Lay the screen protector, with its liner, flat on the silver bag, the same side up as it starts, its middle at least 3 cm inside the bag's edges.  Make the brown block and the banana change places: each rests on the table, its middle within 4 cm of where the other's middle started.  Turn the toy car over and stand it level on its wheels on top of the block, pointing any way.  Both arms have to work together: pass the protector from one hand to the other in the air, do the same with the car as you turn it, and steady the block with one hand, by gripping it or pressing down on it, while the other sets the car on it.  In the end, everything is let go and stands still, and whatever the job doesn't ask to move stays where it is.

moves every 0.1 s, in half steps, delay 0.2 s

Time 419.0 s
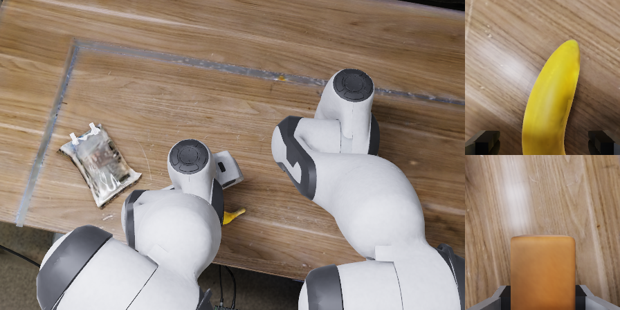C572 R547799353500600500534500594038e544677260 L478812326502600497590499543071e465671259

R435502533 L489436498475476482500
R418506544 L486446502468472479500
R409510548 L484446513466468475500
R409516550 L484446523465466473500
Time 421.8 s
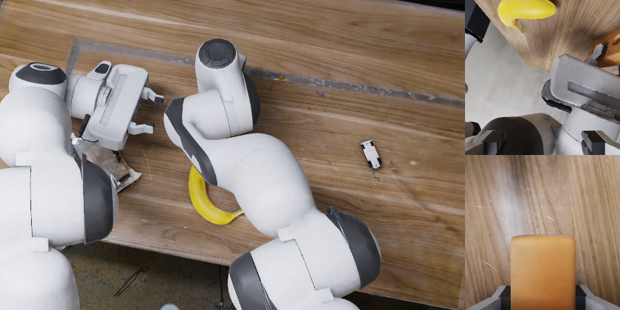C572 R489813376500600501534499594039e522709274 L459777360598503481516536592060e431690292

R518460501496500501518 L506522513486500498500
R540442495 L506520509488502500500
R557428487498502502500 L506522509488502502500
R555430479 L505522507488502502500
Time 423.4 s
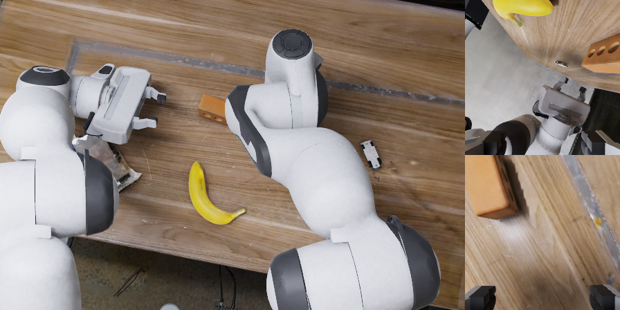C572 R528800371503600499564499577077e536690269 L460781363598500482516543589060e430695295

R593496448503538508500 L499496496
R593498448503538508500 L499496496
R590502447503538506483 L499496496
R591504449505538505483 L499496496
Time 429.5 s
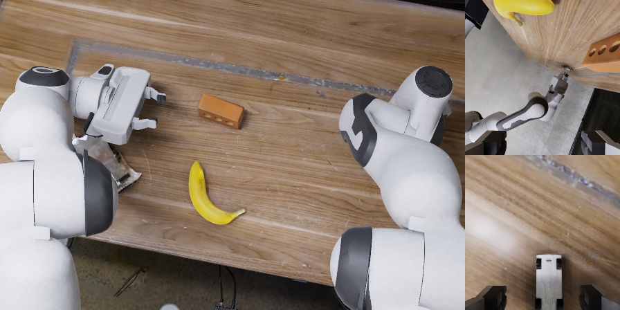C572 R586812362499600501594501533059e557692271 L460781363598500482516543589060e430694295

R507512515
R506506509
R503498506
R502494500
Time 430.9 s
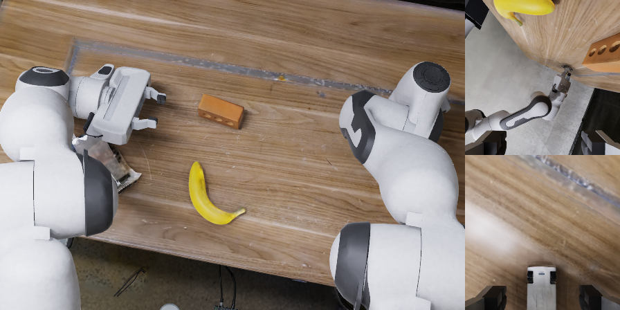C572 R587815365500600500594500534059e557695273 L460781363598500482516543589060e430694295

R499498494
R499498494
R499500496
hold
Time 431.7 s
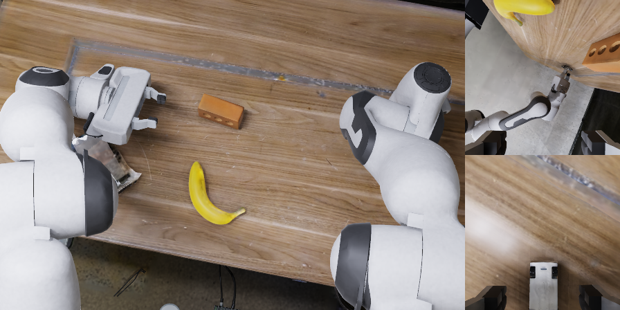C572 R587814364500600500594500534059e557694273 L460781363598500482516543589060e430694295

R498512511
R498520512500502500500
R498528514
R501532516
R505532515
R507536517
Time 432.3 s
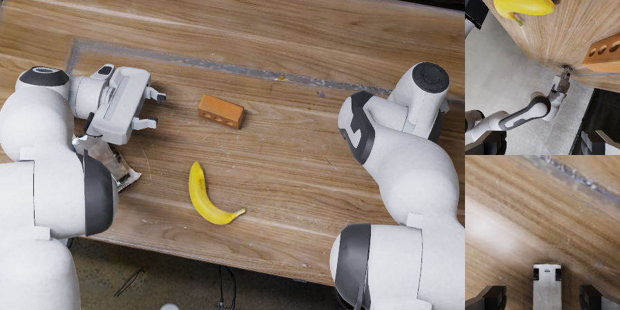C572 R586815364499600499594501533059e557695273 L460781363598500482516543589060e430694295

R507538519
R508536521
R506536523
R506534525
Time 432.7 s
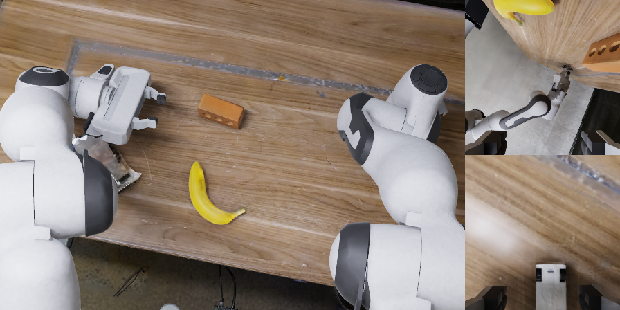C572 R586817363499600498594502533059e557696273 L460781363598500482516543589060e430694295

R508530525
R508528525
R508524525
R508524525
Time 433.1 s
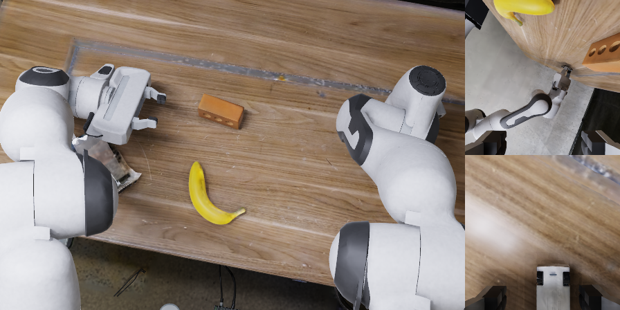C572 R585818363499600498594502533059e557696274 L460781363598500482516543589060e430694295

R508522525
R508522525
R508522523
R505516517
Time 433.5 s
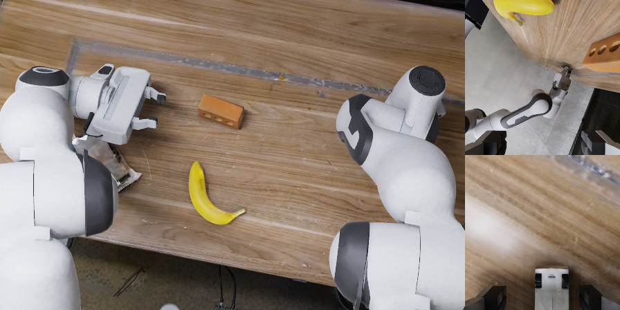C572 R586819364499600499594501533059e557698275 L460781363598500482516543589060e430694295

R502510512
R501500506
R498494500
R497496496
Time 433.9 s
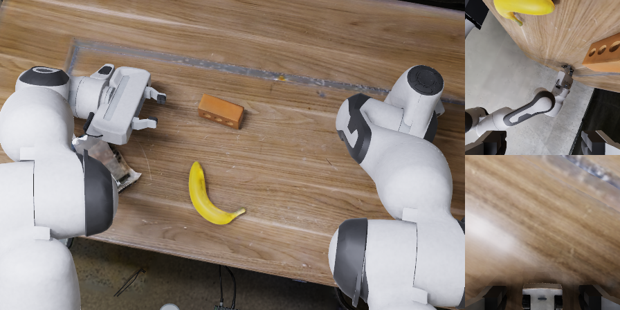C572 R587822366500600500594500533059e558701276 L460781363598500482516543589060e430694295

R497496496
R497496494
R499496494
R499496494
R499496494
R499496494
R499496494
R499496494
R499496494
R499496496
R497496496
R497496496
R497496496
R499496496
R499496496
R499496496
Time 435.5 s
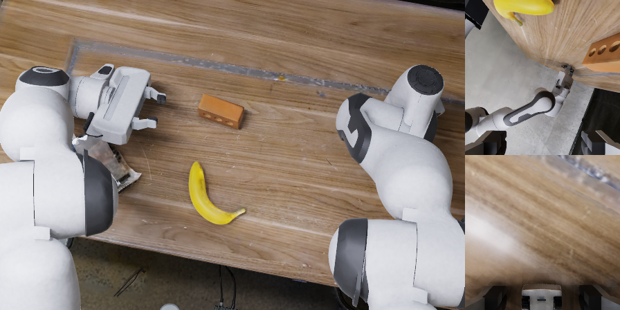C572 R587821366500600500594500533059e558701276 L460781363598500482516543589060e430694295

hold
hold
hold
R500502502500500500460
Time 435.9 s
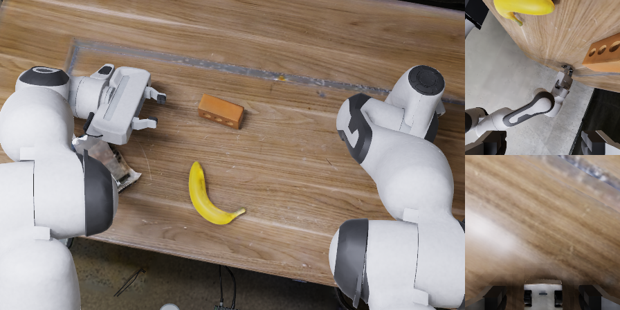C572 R587821365500600499595501533059e558700275 L460781363598500482516543589060e430694295

R500502502500500500460
R500502502500500500460
R500502502500500498474
R500502502500500498474
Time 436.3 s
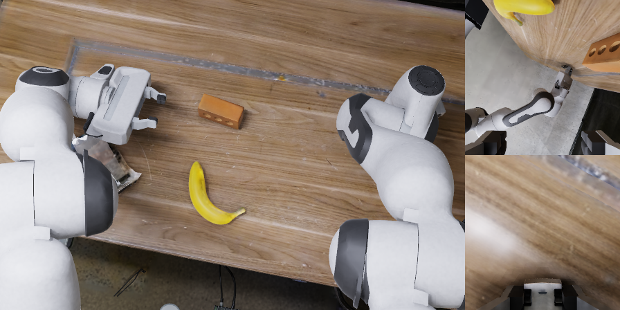C572 R587821365500600499595501532027e558700275 L460781363598500482516543589060e430694295

R500502502500500498474
R494480501502498502490 L514500498
R488458500 L528500495
R471434497508494513490 L553500489
R456414491512492524490 L573500486
R457422487512492524490 L569500489
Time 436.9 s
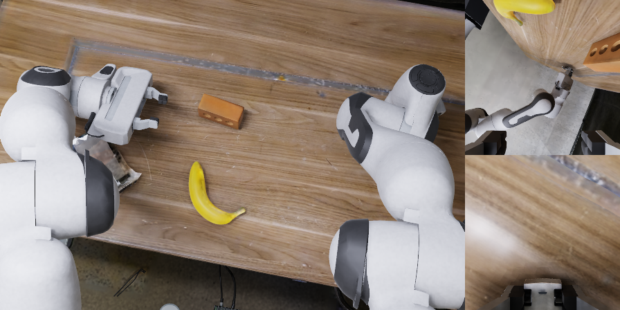C572 R586818366499600501594501533027e558697274 L462781362598500481517543589060e431694295

R454424481515488532490 L579498487500494498500
R448430478518486538490 L585494484500490498500
R435436476521484543490 L592492483500488498500
R431438477524484545490 L600490481500488498500
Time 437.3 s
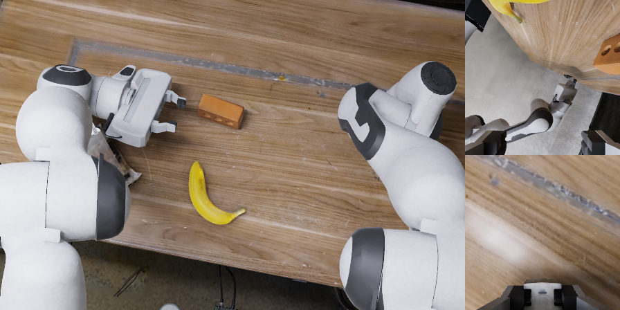C572 R577807366483598508591513539027e561689269 L473782360597501477521543588060e435694294

R425440478526484544490 L602490479500488498500
R423442478526484544490 L602490479499486496500
R421446479526484544490 L590490481497486496500
R419448477524484545490 L578490483498486498500
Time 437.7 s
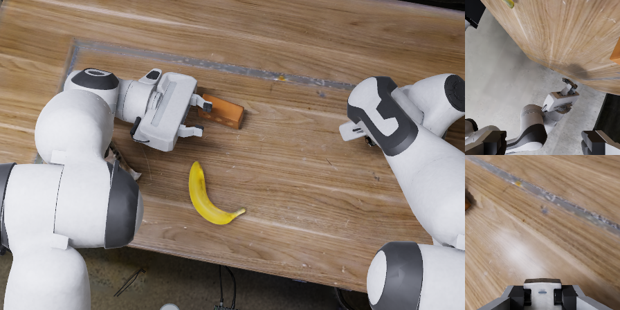C572 R565798364458589518582529549027e567683263 L487782358597501476521543588060e440692293

R419450477524482547490 L551490488498486498500
R418450479524482547490 L527490493498486498500
R418452481524482547490 L510490496498486498500
R418452481524484547490 L502490500498486498500
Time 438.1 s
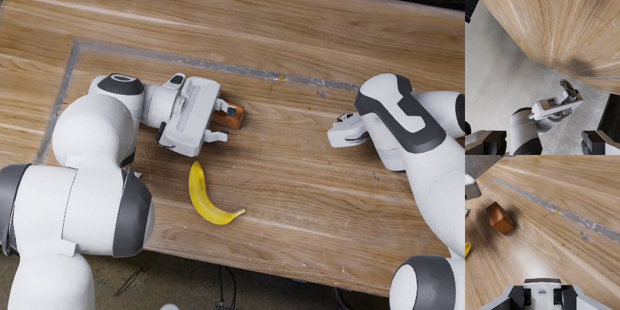C572 R552792361437573525570540560027e573680259 L497782356597501476521543588060e443691291

R418454483524484549490 L502490500498486498500
R417458485524484549490 L502490500497488496500
R417462487526482548490 L504490497498490498500
R416468494527484550490 L503494495500494498500
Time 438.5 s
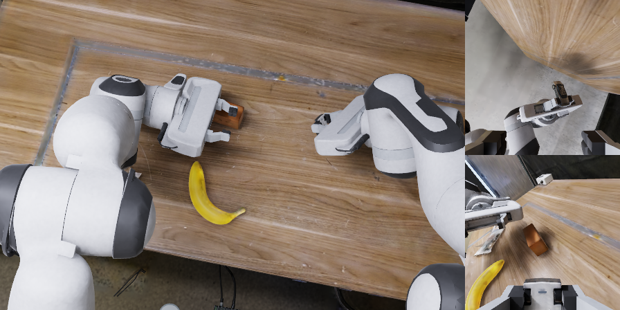C572 R538785358419553526554547570027e577680257 L497782356598501479518543588060e444690290

R418474497527484550490 L502496498
R425480502524486549490
R444486505519490541490
R455488511516492536490 L497502505
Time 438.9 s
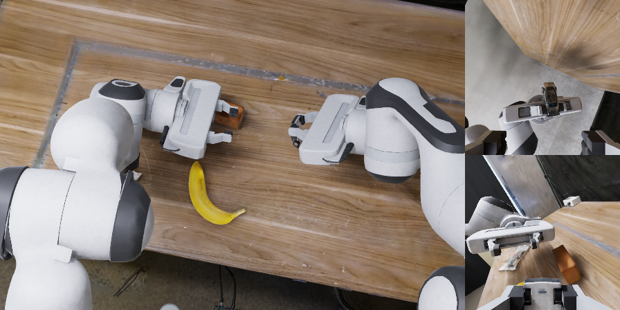C572 R524779355408531523536547580027e580682257 L498781355598500482516543589060e443688289

R464488516515494532490 L499502504
R469486519513496530490
R475488522512496526490
R481490521510496525490
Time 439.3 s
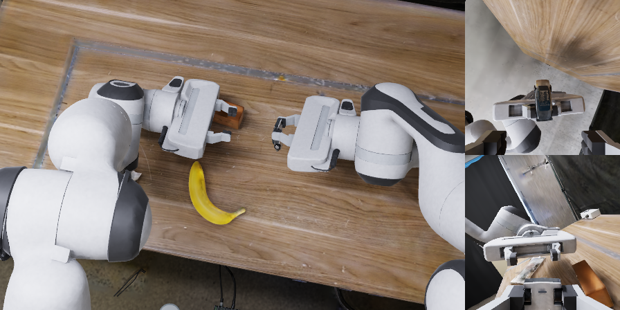C572 R516778353404517520526546585027e582686259 L497781356598500482516543589060e443688289

R487492522510498521490
R489492522510500521490
R489492522510500521490
R489492522508498521490
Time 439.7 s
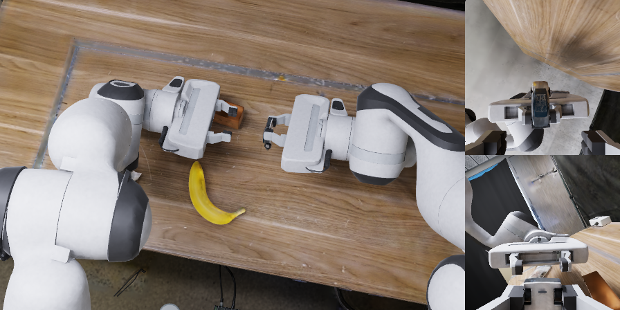C572 R513777353402510518521545587027e584689261 L497781355598500482516543589060e443688289

R491494522507498519490
R498496523505500515490
R502498522504502513490
R506498521504502512490
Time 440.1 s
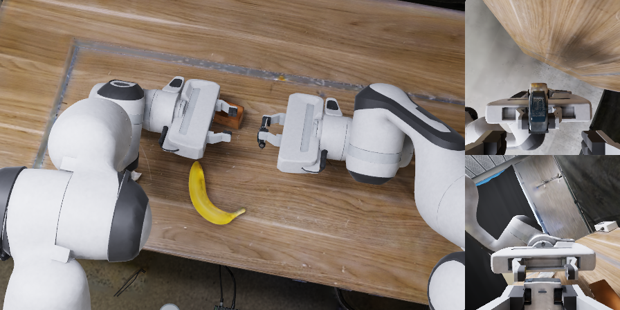C572 R510776353402505517517544588027e584690262 L497781355598500482516543589060e443688289

R505496519504502510490 L500504502
R507496519504502510490 L500504500
R507496519504502510490 L500506500
R507498517504502510490 L500506500
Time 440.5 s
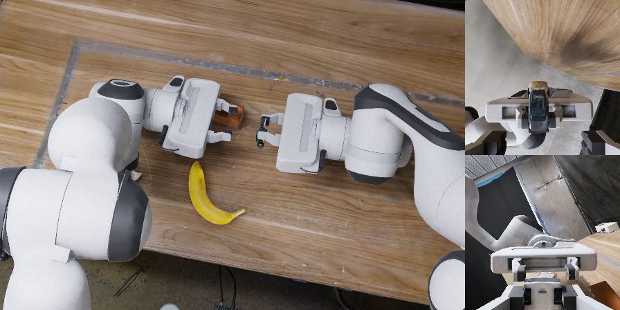C572 R510776354402504517517544588027e585692262 L498780356598500482516543589060e443688289

R504500513501500508490 L500504500
R501502508
hold
hold
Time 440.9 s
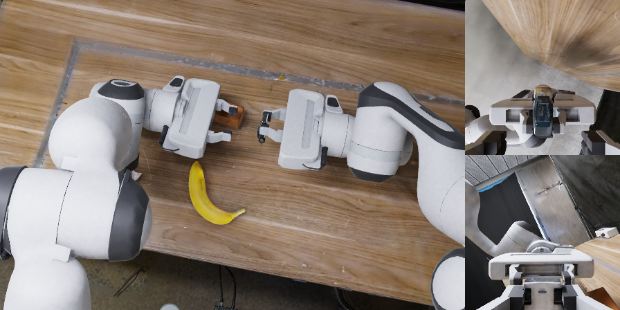C572 R511776356402499518516543589027e586694263 L498781356598500482516543589060e443688290

R497498494
R499498494
R501498494
R501500494
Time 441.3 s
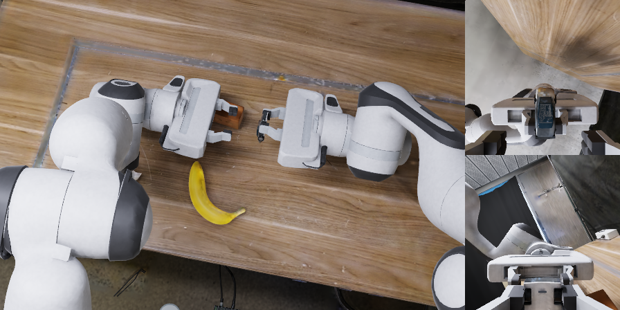C572 R511776357402498518516544589027e587695263 L498781356598500482516543589060e443689290

R501500494
R501500496
R501500496
R502498498
R502498498
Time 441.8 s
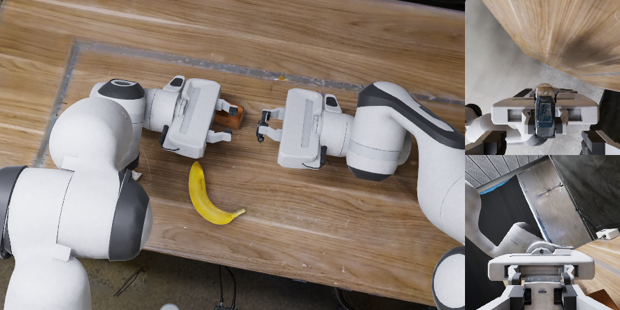C572 R510776356402499518515543589027e587695263 L498781356598500482516543589060e443689290

hold
hold
hold
hold
R501502496
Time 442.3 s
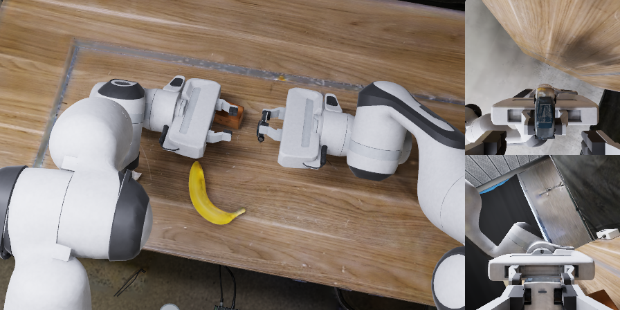C572 R511776356402499517515542589027e587695263 L498781356598500482516543589060e443689290

R499504496
R499504496
R497502496
hold
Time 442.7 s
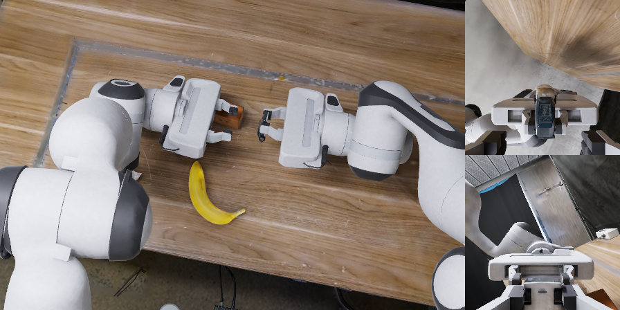C572 R511776356402500517516543589027e587695263 L498781356598500482516543589060e443689290

hold
hold
hold
hold
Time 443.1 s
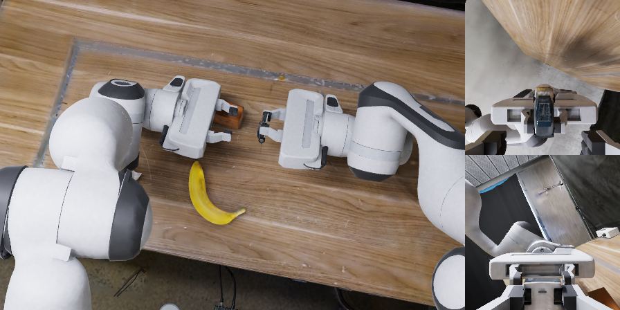C572 R511776356401500517515543589027e586694263 L498781356598500482517543589060e443689290

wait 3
L513500496
L529500493498498500500
L551502488
L562502486
L559502490496496503500
L554500495496492503500
L547498500498490500500
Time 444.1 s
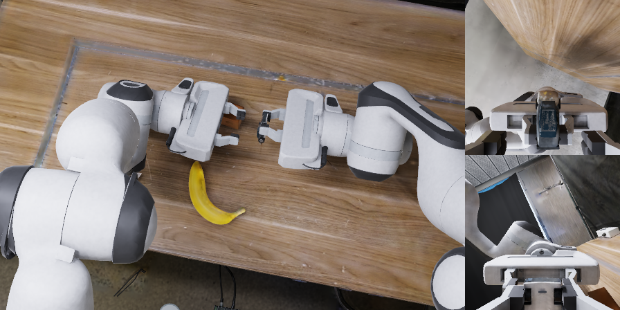C572 R511776356401500517515543589027e586694263 L504782353598500478519543588060e445689289

L539496504498490500500
L535494504498490500500
L531494505498490500500
L531494505498488500500
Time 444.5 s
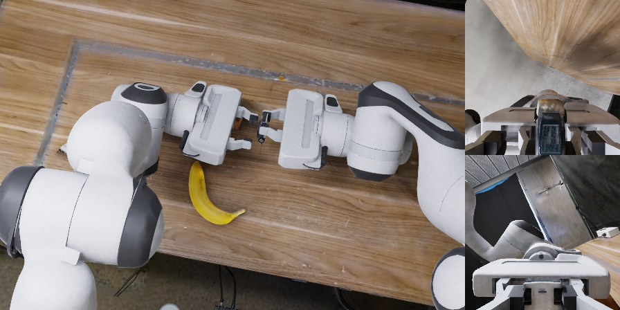C572 R511776356401500517515543589027e586694263 L509782352597501478520543588060e447689289

L526494508498488500500
L525492506498488500500
L527492506498490500500
L523492506498490500500
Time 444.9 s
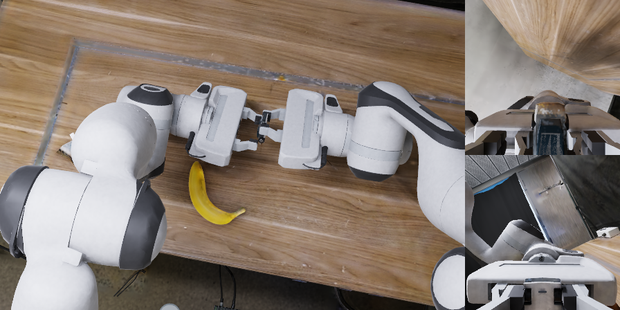C572 R511776356401500517515543589027e586694263 L511782351598501478519543588060e448689288

L521492507498490500500
L517492507498490498500
L516492510498490498500
L514492510498490500500
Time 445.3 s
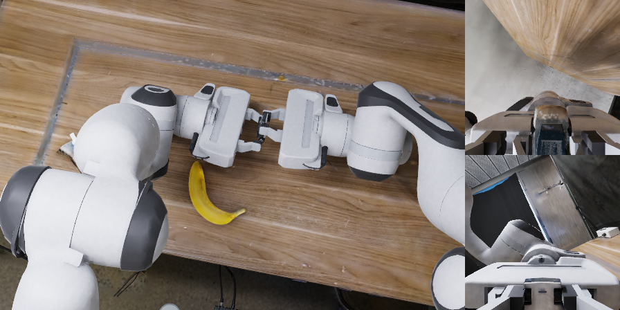C572 R511776356401500517515543589027e586694263 L513782351598501478519544588060e449689288

L514492510498490500500
L512492510498490500500
L512492510498490500460
L511492506500492500460
L507492503500494500460
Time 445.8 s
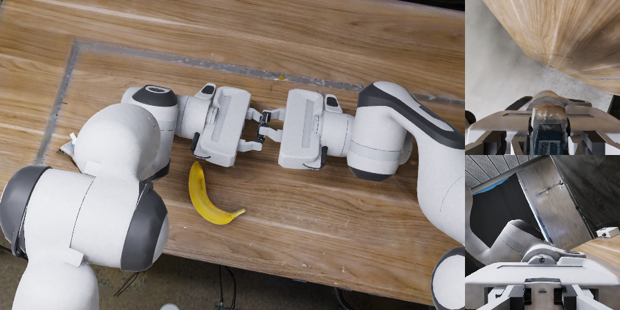C572 R511776356401500517515543589027e586694263 L514782352598501480517544588036e449689288

L502492500500496500474
L502494498500496500474
L501494496500496500474
L499494496
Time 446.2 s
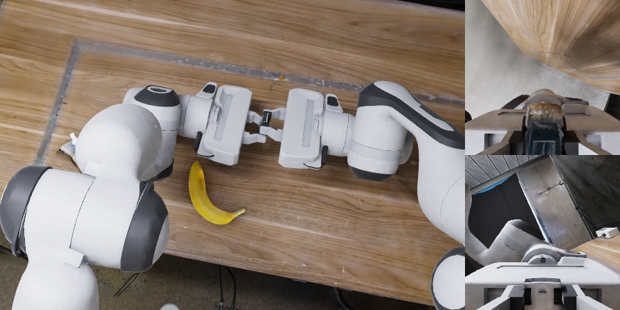C572 R511776356402500517516543589027e586694263 L515782353598501482516544588027e449688288

L499494496
L501496496
L501496496
L502496498
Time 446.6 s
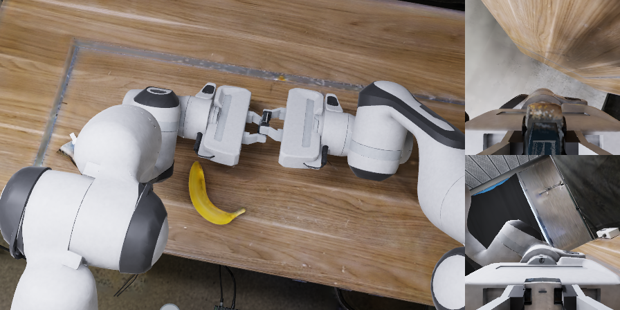C572 R511776356401499517515543589027e586694263 L515782352599502483514544588027e449688287

L502496498
L502496498
L502496498
R500504500500502498540 L502496498
R500504500500502498540 L502496498
R500504500500502498540 L502498498
R500502498500502500520 L494504501
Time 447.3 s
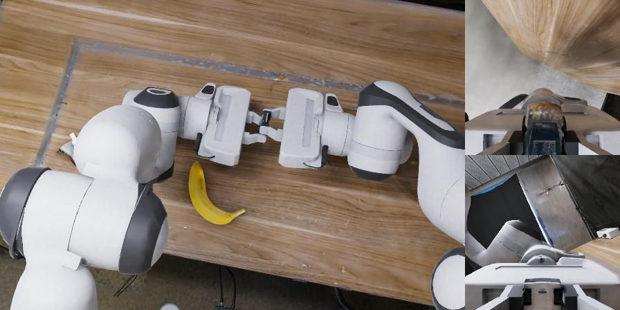C572 R511776356401500517515543589050e586694263 L515781352599501483515544588027e449687287

L488512504
L488512504
L489510506
L489510506
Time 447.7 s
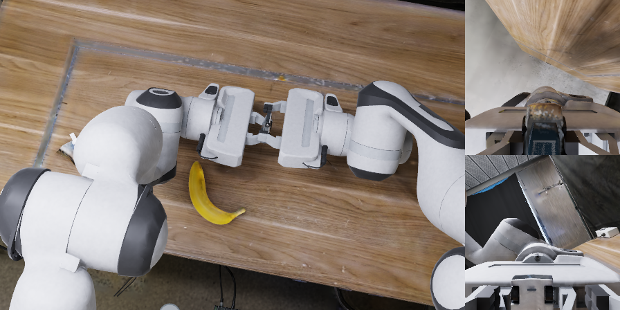C572 R511776356402500517516544589069e586694263 L516780351599501483515544588027e449687287

R516500497 L489508506
R530502495504500497500 L490508504
R541520503510502488500 L481508507506506509490
R548538510516502477500 L471510511511510518490
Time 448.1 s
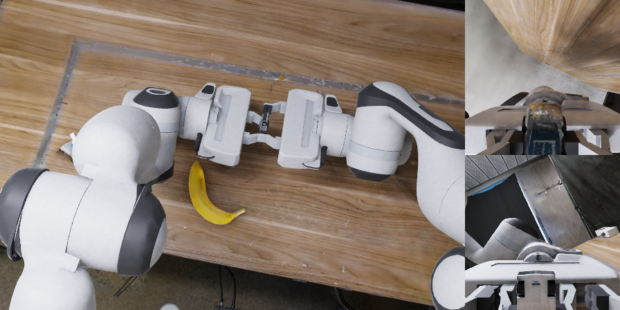C572 R512777356402500518517544588069e586694263 L514781352599502484514544589027e448687287

R536562520522502464500 L464510518517516532490
R517576532525500457500 L463508522523520543490
R493582542527500453500 L470504527527522550490
R476584549528498451500 L478502528527524554490
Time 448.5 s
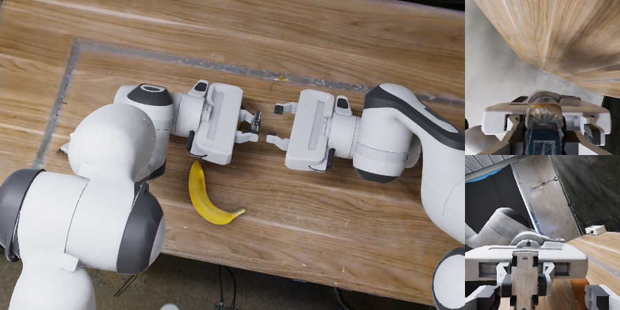C572 R517784358403512523526534590069e585694264 L508783354598512481513540591027e448686286

R466586554530498450500 L483504529525524555490
R465588557531498452500 L483506531525522555490
R463586557526498461500 L481510534523522555490
R460586555521500470500 L480512536523520555490
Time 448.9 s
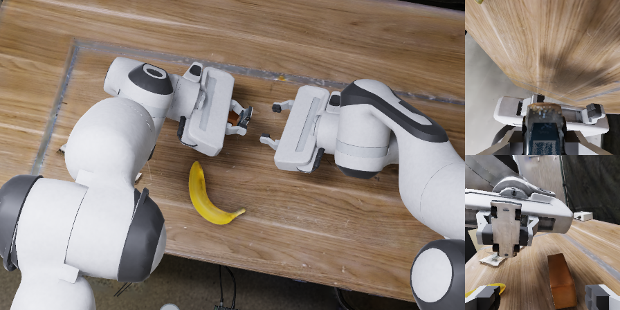C572 R513795363410534528534514593069e579695268 L503784358589538476513530595027e449683283

R471570545515500483500 L480512538524520557490
R480554538511500494500 L480512540526520557490
R493534532506500501500 L480510540525518555490
R503522528505500503500 L481510542525518555490
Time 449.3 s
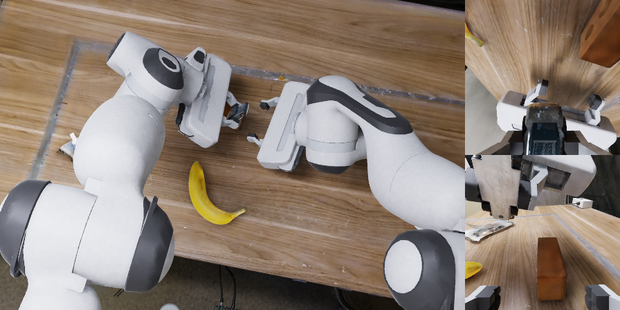C572 R507804367416545530534502594069e573699272 L498786363572564475516520597027e453681280

R504514526 L481512542525518555490
R502512522 L481514542525518555490
R497512519 L483516543527518554490
R497512517 L485520545527518554490
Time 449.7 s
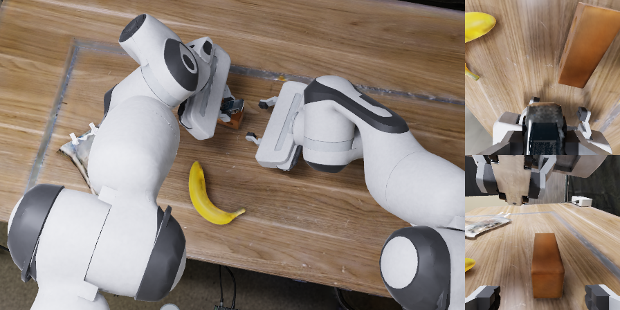C572 R508805368416544531535502594069e573701273 L494788367555581478520513597027e457681278

R496512515 L485526547528518556490
R498510511 L488532549528516556490
R497508507 L492538548527516554490
L495540545527516550490
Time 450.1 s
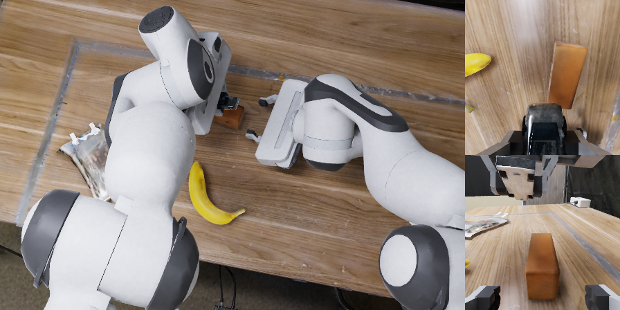C572 R508806370416543532536501593069e573703274 L490790370532594485526507596027e461681276

L499536541523514543490
R502494498 L502530538518510534490
R502494498 L504526534515508528490
R501494496 L506524534514506524490
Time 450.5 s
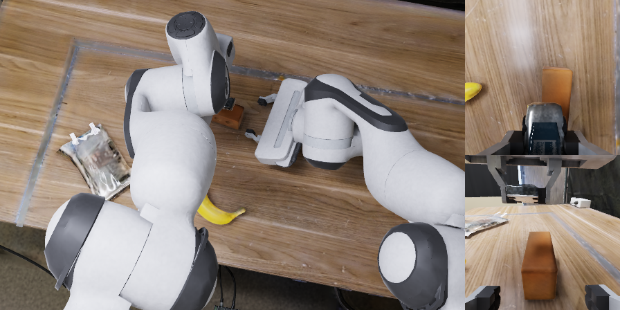C572 R508807371415542531535500594069e573705274 L488795373513599493532503595027e467684275

R501494496 L505522532514506524490
R501496496 L509520529512504522490
R501496496 L510516527509502519490
R501496496 L512514526509502515490
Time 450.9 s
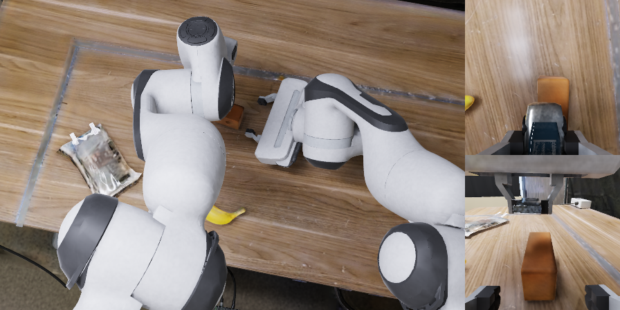C572 R508807371415542531534500594069e573705274 L487797374506600496534502594027e469686275

R501496496 L512510526508502513490
R501496496 L510508527508502511490
R501496496 L512506524508502511490
R501496496 L512504524508502511490
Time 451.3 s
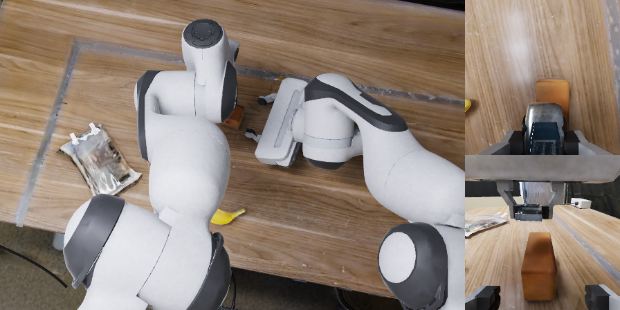C572 R508807371415542531534500594069e573705274 L487799374505600496534502594027e471687275

R501496496 L512504524508502511490
R501496496 L512504524508502511490
R501498494 L513506520506502509490
R501498494 L511506514503500506490
R501500496 L505506507
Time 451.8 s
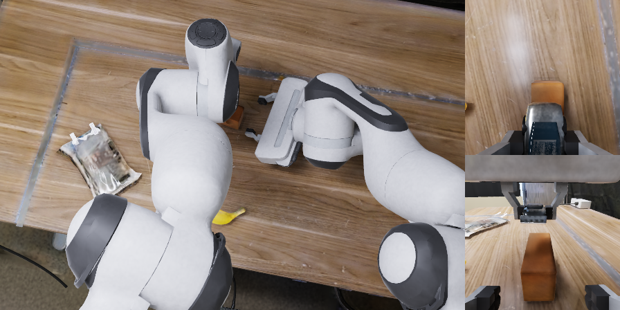C572 R508807371415543531534500594069e573704274 L488799377501600499535500594027e472689275

L499502504
L494498501
L496494499
L497494496
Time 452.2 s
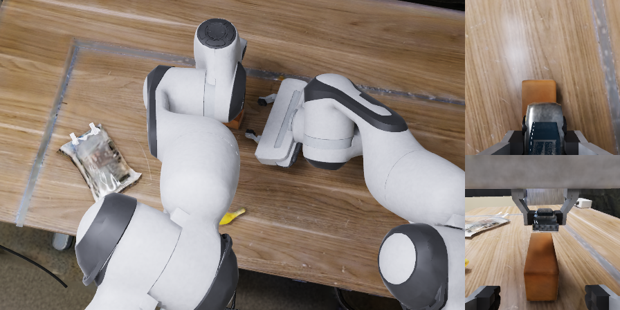C572 R508807370415543531534501594069e573704274 L489800378500600500535500594027e473690275

L499496494
L501496494
L501496494
L501496494
L501496494
L501496494
L501496494
L501496494
L501496494
L501496494
L499498494
L499500496
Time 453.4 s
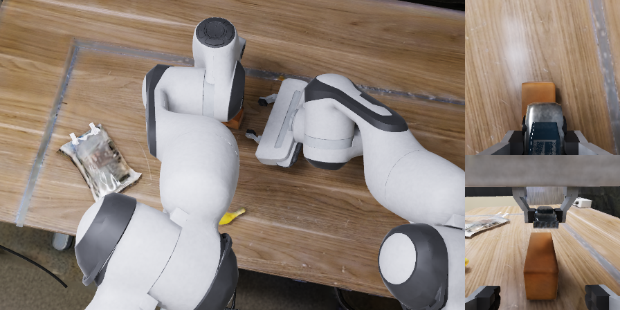C572 R508807370415543531534501594069e573704274 L489799378500600500534500594027e473690275

L497502496
L495502497
hold
hold
